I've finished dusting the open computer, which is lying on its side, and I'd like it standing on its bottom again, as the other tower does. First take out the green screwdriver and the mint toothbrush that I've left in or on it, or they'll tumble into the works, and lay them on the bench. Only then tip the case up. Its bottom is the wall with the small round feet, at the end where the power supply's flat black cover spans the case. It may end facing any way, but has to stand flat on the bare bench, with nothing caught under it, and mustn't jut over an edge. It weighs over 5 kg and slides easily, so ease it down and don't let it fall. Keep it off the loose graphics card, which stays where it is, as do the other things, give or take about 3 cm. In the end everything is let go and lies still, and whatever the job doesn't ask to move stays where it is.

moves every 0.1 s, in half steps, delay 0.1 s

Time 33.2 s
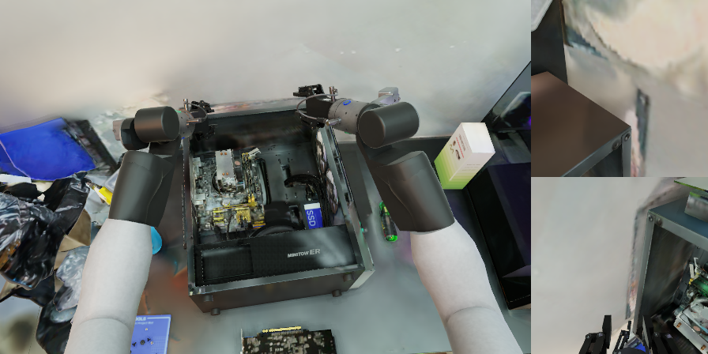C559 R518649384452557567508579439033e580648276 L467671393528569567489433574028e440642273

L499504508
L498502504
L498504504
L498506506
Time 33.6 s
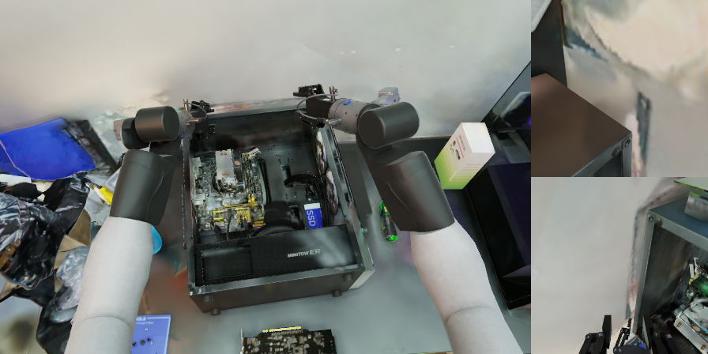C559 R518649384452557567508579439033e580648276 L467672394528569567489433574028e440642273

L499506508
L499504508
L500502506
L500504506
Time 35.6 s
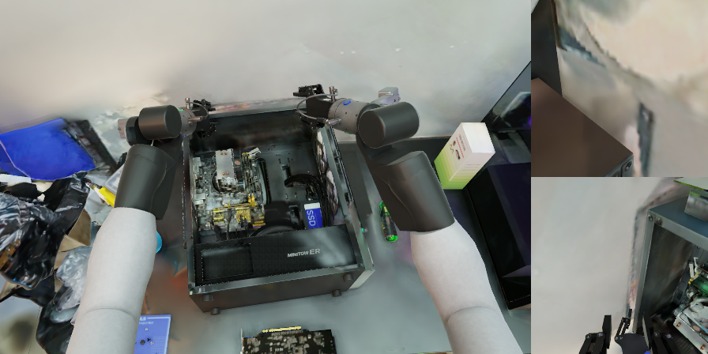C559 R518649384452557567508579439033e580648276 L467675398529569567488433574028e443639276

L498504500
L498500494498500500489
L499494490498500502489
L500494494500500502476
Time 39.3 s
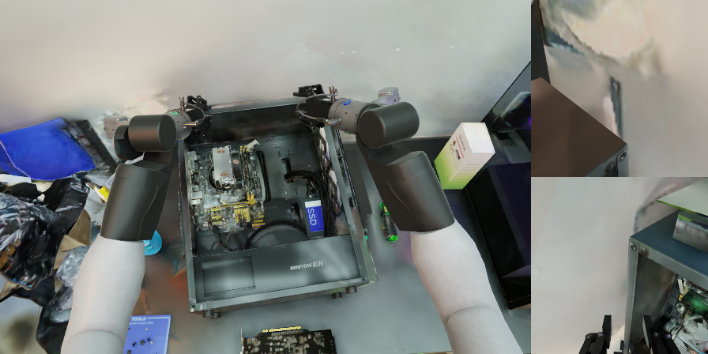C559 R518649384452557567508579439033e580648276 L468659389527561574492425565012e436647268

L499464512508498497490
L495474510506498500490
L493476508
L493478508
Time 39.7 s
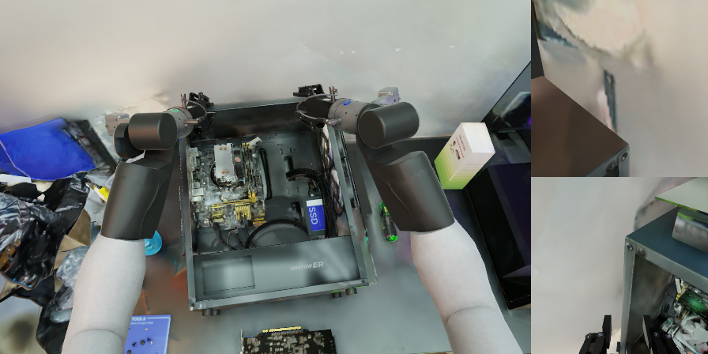C559 R518649384452557567508579439033e580648276 L469657389528560575492424564012e436647269

L493478508
R500504504500500500494 L493478508
R499508510498500500494 L493478508
R499508510 L493478508
R499504510 L493478508
R499506510e482504501 L493478508
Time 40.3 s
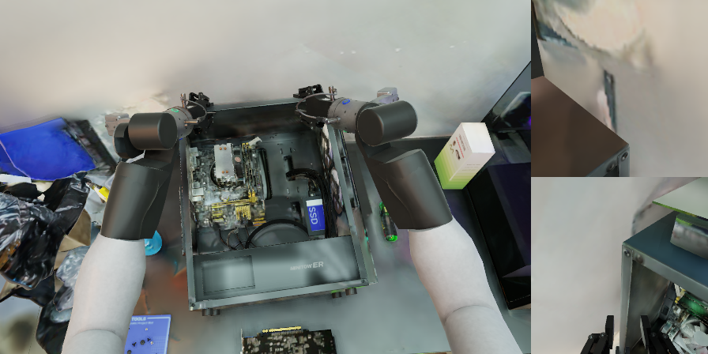C559 R518651386452557567508578438027e579648277 L469657389528560575492424564012e436647269

R497508510e480506501 L493478508
R495510508 L493478508
R499510510 L493478508
R501506510 L493478508
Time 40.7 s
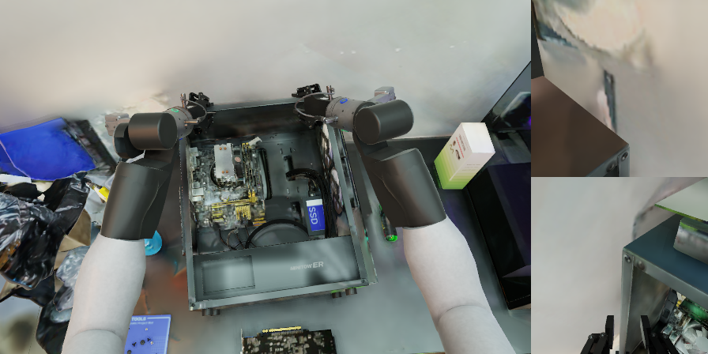C559 R517653388452558566508578438027e577648277 L469657389528560575492424564012e436647269

R499504510 L493478508
R499506512 L493478508
R499506512 L493478508
R499506510 L493478508
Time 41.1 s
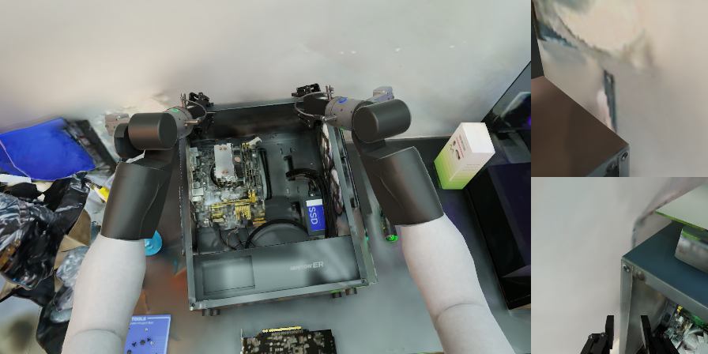C559 R517654390452557566508578438027e575647278 L469657389528560575492424564012e436647269

R499506510e484500503 L493478508
R499508510498502500500e482500503 L493478508
R497508510 L493478508
R499508510 L493478508
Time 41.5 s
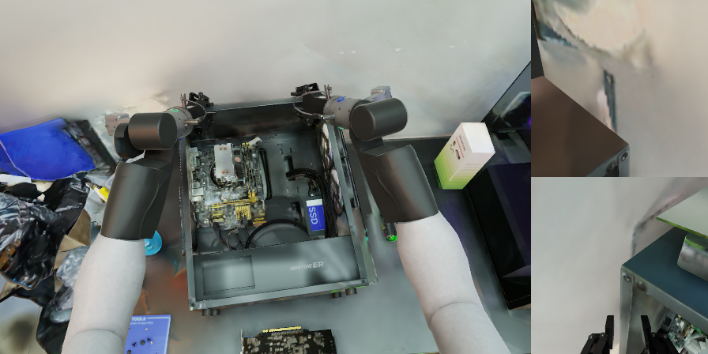C559 R517657392453558566508578437027e573647278 L469657389528560575492424564012e436647269

R499504510 L493478508
R499504510 L493478508
R499506512 L493478508
R499504510 L493478508
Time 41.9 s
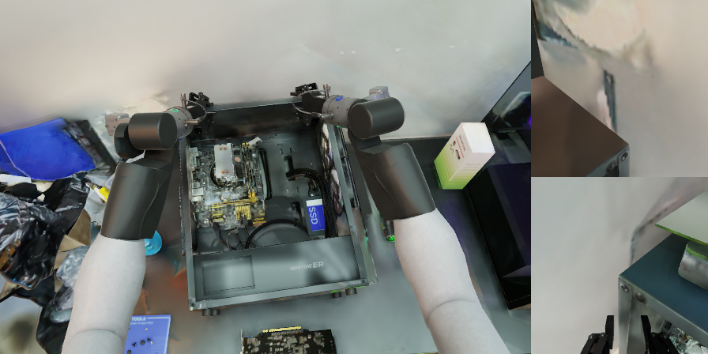C559 R517658394453558566507578437027e572646279 L469657389528560575492424564012e436647269

R497504508 L493478508
R497504508 L493478508
R499504508 L493478508
R499502508 L493478508
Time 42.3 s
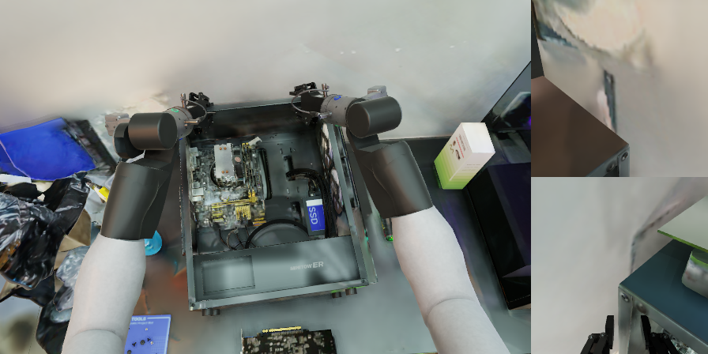C559 R517659396453558566507578437027e572646280 L469657389528560575492424564012e436647269

R499502508 L493478508
R498502506 L493478508
R498502506 L493478508
R498502506 L493478508
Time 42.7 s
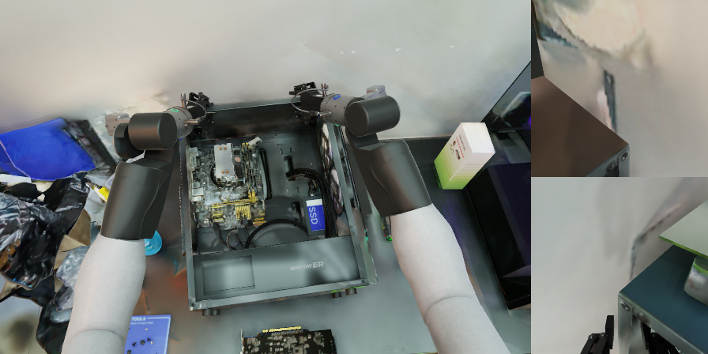C559 R517660397453558566508578437027e571645280 L469657389527560575492424564012e436647269

R500500500 L495478508
R500500500 L497478508
L497478508
L494482506
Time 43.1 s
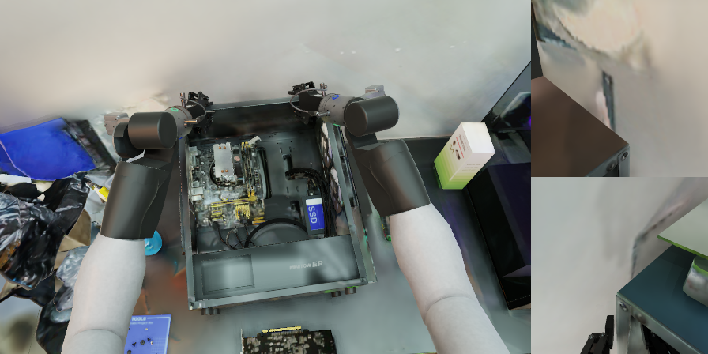C559 R516660397452558566508578438027e571645280 L468656389527560575492424564012e436647269

L494484506
L494486506
R502488496500500500494 L494486506
R501478492500500500494 L494484506
R502482494500500500475 L494484506
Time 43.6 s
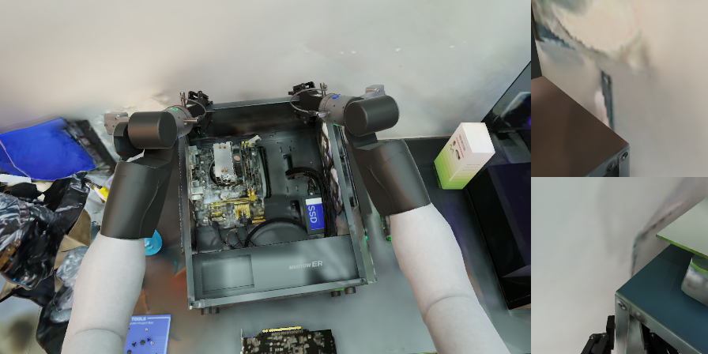C559 R516659396453558566508578437022e571645280 L468656389527560575492424564012e436647269

R502492498500500500478 L494486506
R502498500500500500487 L494486506
R502498500500500500487 L494486506
R502498500500500500487 L494486506
L494486506
L494486506
L494486506
L494488506
L494488504
L494488504
L494488506
L492488507
L492488505
R500494500 L494488504
R500488498502500500490 L494486502
R502478494504500500490 L496482498506500500490
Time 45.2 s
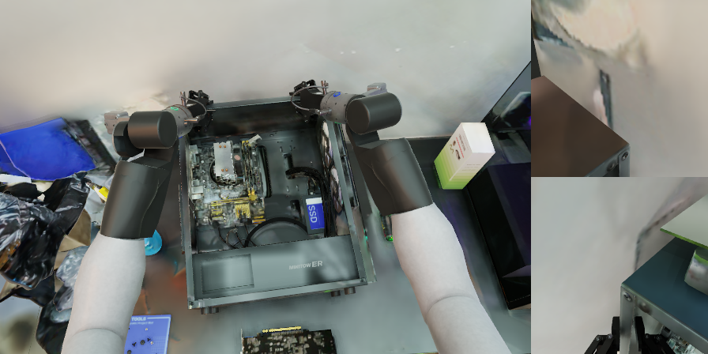C559 R517657396453558566508578437015e572645280 L469655389528559576492423563012e436647269

R501474492506500502490 L496482494508500499490
R499470490508500501490 L495484490508500501490
R501466488508500501490 L497484488508498501490
R501458486510500501490 L497482486508498501490
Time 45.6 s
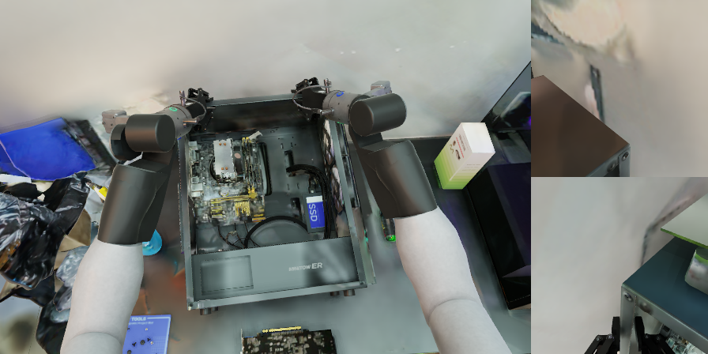C559 R517652393453556568507580440014e573646279 L470650388528555578493420559012e435648267

R501452484512500501490 L499480482508500501490
R503450482514500503490 L499478480508500501490
R503450480514500503490 L499476480510500501490
R503452480514502503490 L501476480510500501490
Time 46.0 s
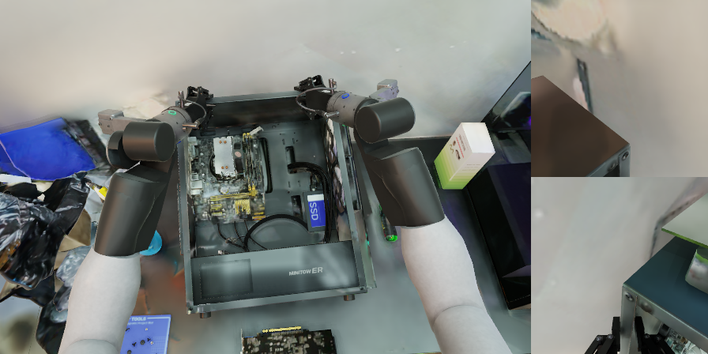C559 R518646389453551572507584446014e576649276 L471644384528550582494416553012e433650265

R505450482516502503490 L501476482510500501490
R505450484516502503490 L501474486510502501490
R505450486516502503490 L501474488510502501490
R505448486516500503490 L501472488510500501490
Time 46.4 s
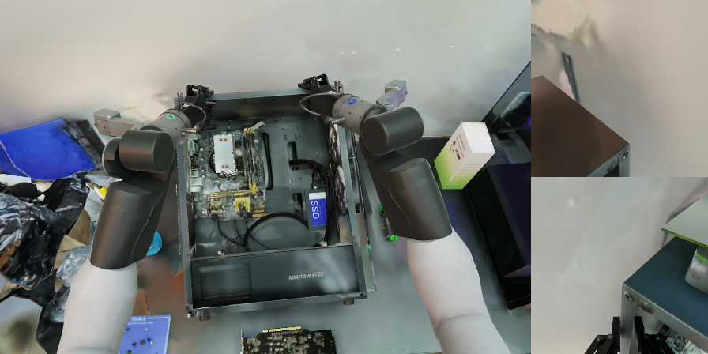C559 R520639386454544577505588452014e578652274 L472637381529543585495412547012e432652262

R507450488516500503490 L503472488510500501490
R507450488516502503490 L503474490512500501490
R507452488516504503490 L503474490512502501490
R507454488516502503490 L503476490510502501490
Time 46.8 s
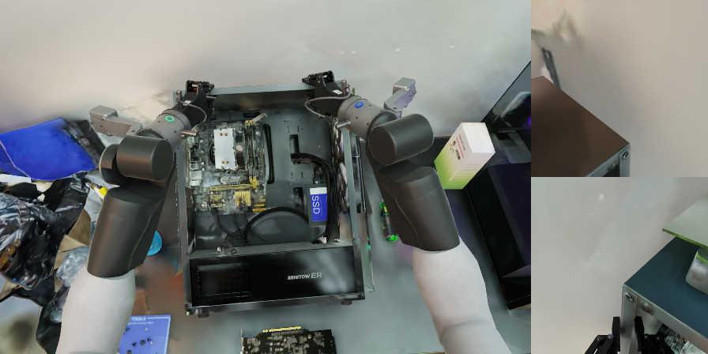C559 R521632383454537581504591460014e580654271 L473631379530536588497408539012e431653261

R505454488516502503490 L503476490510502501490
R507454488516502503490 L503476490512500501490
R507454488516502503490 L503474490512500501490
R507456488516502503490 L503476490512502499490
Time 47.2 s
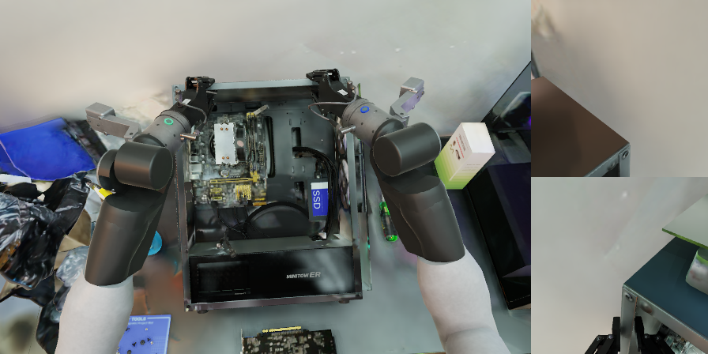C559 R522626380455530584503595467014e582655269 L474625376530530591498405532012e430654260

R505456488516502501490 L501476490512502499490
R505456486516502501490 L501478490512502501490
R505456486516502503490 L501478490512500501490
R505458486516502503490 L501478488512500501490
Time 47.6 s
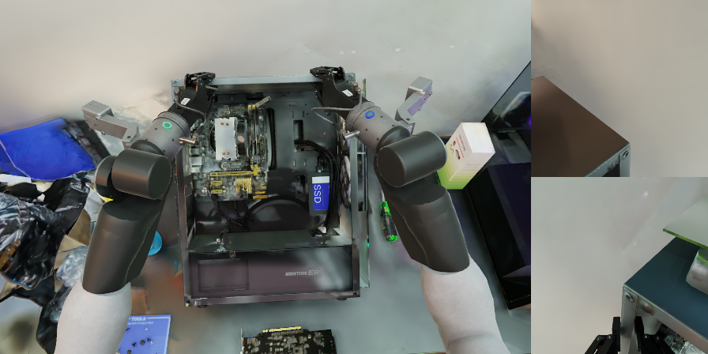C559 R523621377456523587502597475014e583657267 L475619374532522592499403523012e429655258

R505460486516502503490 L501478488510500499490e487504489
R503460486516502503490 L499480488512500499490
R505462488516502503490 L501480488512500501490
R505464488516500503490e513502491 L501482488512500501490
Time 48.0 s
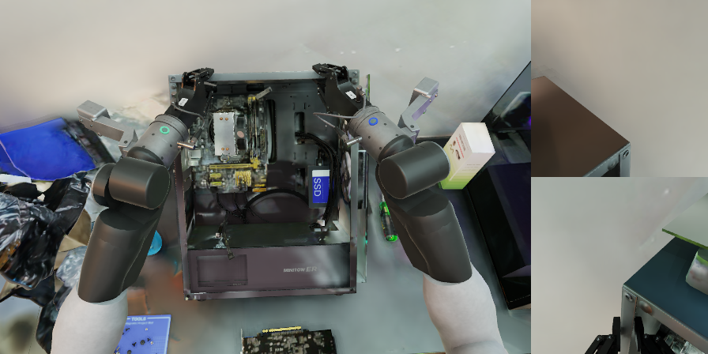C559 R523616374456515589501599484013e584658265 L475614372532515594499401516012e428655256

R505464486516500501490e513502491 L501482488512500501490
R505464486516502501490 L501484486512500501490
R503466486516502501490 L501484486512500501490
R503466488516500503490 L501484486512500501490
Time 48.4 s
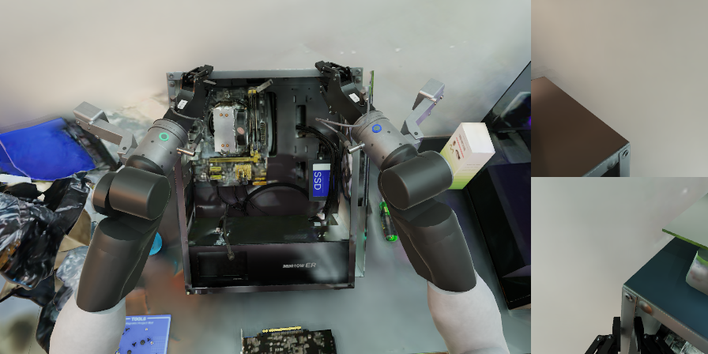C559 R524612372456507590501600492013e586659262 L476610369532507594500400508012e427657254

R503466488516500503490 L499484486512500501490
R505466486516502503490 L499482486514500501490
R505466486516502501490 L501482488514500501490
R503468486516500501490 L501484488512500499490
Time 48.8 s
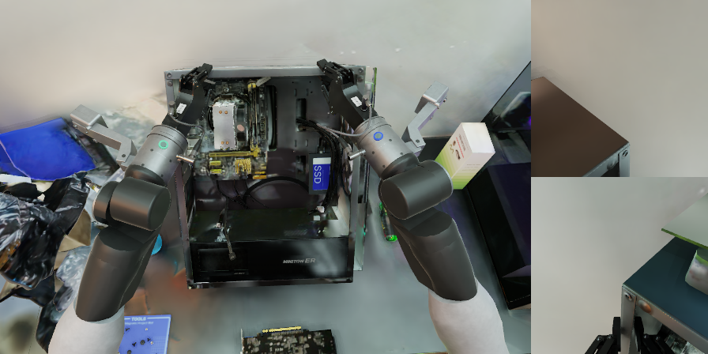C559 R524609369456500590500600500013e587661260 L476607367532500595500400500012e426658251

R503468486516500503490 L499484486512500499490
R503470488516500503490 L499486488514500501490
R503470488516500503490 L499486488514500501490
R503472488514500501490 L499488490510500501490
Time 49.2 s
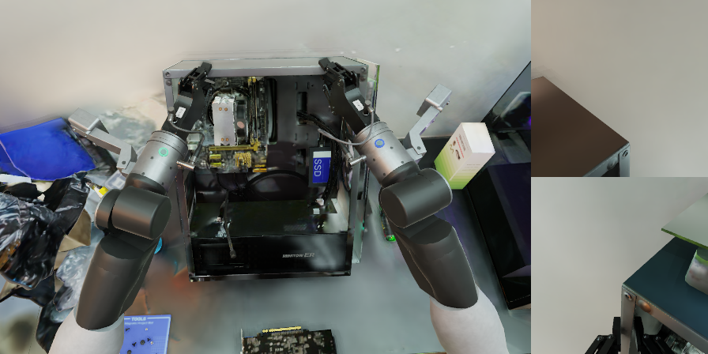C559 R524606367456492589499600508013e588662257 L476605365533492594501400492012e426660249

R503474490512500501490 L499490490510500499490
R503474492512500501490 L499490492510498499490
R503474492512500503490 L499490492508498501490
R503476492508502503490 L500492494
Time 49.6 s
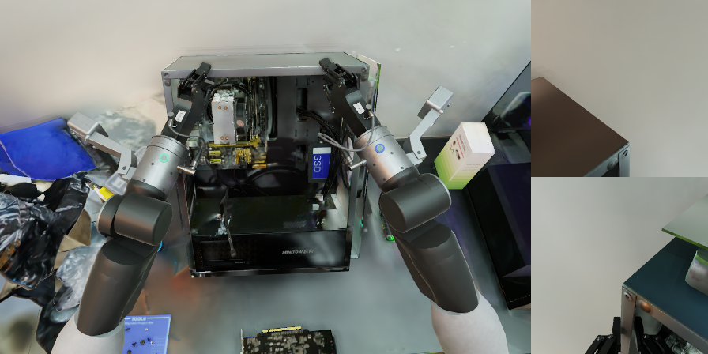C559 R524605366455488589499599513013e588663256 L476604364532488594501401487012e425660247

R504478494506502502490 L500494496
R504478496 L500494498
R504478498506500502490 L500494498
R504478498506500502490 L500494498
R504478498 L500494498
R504480498 L500496498
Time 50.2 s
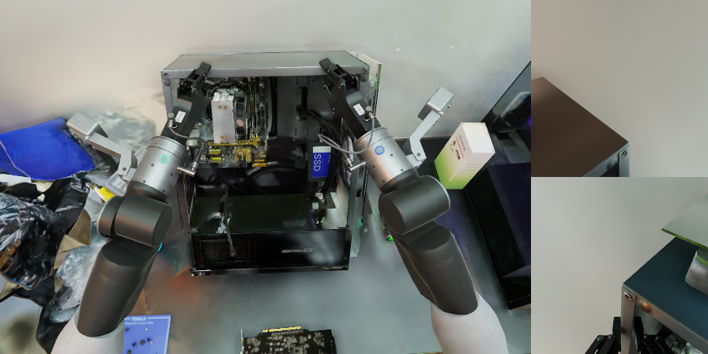C559 R524605366456488589499599514013e588663255 L476604364532488594501401487012e425661247

R504482498 L500496498
R504484498
R504486498
R502488498
